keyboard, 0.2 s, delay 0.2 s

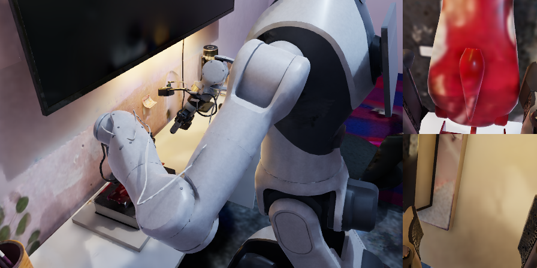R -89 628 928, -57 80 -19, 21 37 91, 85. L -202 664 690, -3 95 30, 91 15 -38, 80. Camera 772, 0 57 82, 100 0 0

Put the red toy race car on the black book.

R> x1 L> a2 f5 w1 x41
